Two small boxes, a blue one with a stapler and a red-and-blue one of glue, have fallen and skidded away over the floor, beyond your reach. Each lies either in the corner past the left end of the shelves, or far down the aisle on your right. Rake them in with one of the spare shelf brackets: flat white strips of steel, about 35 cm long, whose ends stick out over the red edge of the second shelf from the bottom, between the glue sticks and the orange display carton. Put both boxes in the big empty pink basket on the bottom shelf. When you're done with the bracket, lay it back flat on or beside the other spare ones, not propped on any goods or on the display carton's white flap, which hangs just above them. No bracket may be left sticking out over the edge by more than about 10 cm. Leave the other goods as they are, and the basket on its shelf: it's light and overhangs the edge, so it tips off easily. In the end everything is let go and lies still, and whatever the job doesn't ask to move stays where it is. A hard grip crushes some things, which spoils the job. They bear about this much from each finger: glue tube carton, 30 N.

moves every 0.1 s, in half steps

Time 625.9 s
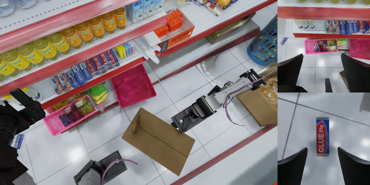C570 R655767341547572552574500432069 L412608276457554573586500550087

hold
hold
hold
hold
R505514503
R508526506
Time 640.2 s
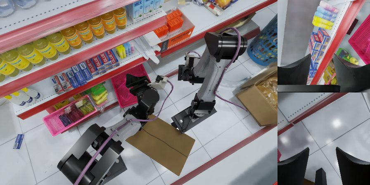C570 R581717360506580559600496495061 L495652327482516597544590493050

R570460542510516507500 L569532531502510538500
R572460541510516507500 L569532531502510538500
R573458542513516506500 L569532531502510538500
R551464536513510506500 L570534532505510538500
R526472526511504505500 L571536535505512538500
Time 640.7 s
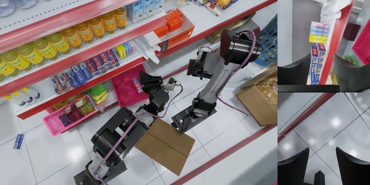C570 R595713365513579559598497482061 L510660334488509599525597494050

R511478520508500506500 L569538534505512538500
R507480515508498506500 L548526522502508528500
R506480516509498504500 L544520524503508524500
R503480517509498504500 L544514528505508521500
R503480517509498504500 L546518532503510520500
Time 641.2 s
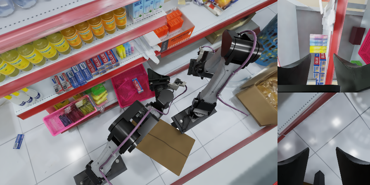C570 R596713365513580559598497482061 L518665340491504600510599497050

R503480517509498504500 L540524526502510518500
R503480517509500504500 L535518520503508517500
R502484514508500503500 L529514518504508512500
R500490507 L526514516502506511500
R499496504 L524514515501506508500
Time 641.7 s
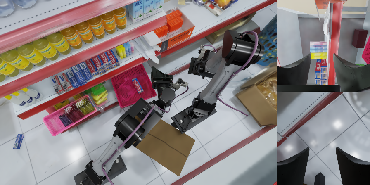C570 R596711367511578562598499482061 L522667344494502600502600498050

L522512513501506508500
L521514512501506508500
L520514514503506507500
L515512510501504506500
L513510506
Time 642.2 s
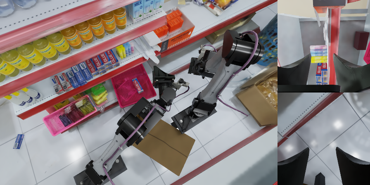C570 R596711367511578562599500483061 L525669346496501600498600499050

L509508504
L507508505
L507510505
L508510503
L506510502
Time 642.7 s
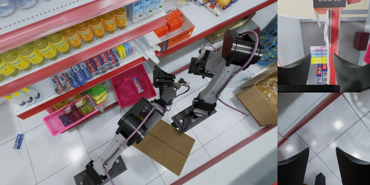C570 R596711367511578562598500482061 L526669347497501600498600499050

L502508501
hold
hold
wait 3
L501502513
L502502528
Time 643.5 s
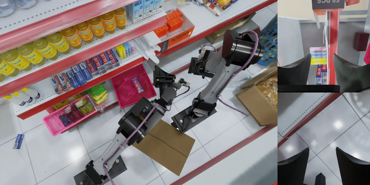C570 R596711367511578562598500482061 L527669347498501600497600499050

L502502543
L494502550
L490502549
L493502541
L497504532
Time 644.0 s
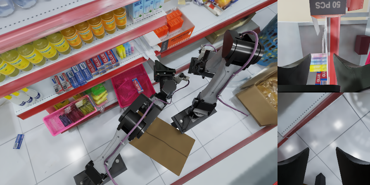C570 R596711367511578562598500482061 L528670356498501600497600499050

L498502520
L496502517
L495502518
L492502521
L491504523
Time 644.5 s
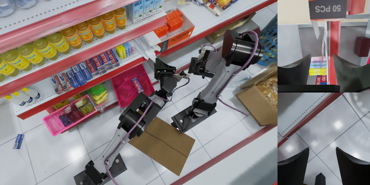C570 R596711367511578562598500482061 L528670360498501600497600499050

L491504523
L491504516
L491502509
L491502506
L492502504
L492502504
L492502504
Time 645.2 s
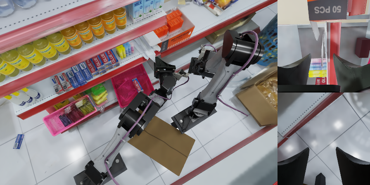C570 R596711367511578562598500482061 L528670361499501600497600499050

L492502504
L495502504
hold
hold
hold
hold
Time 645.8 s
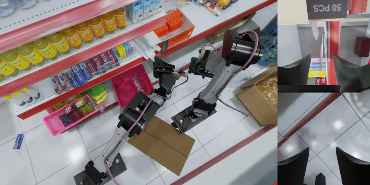C570 R596711367511578562598500482061 L527671362498501600497600498050

L500500500500500500460
L500500500500500500460
L501500498500500500468
L501500498500500500490
L500498500500500500494
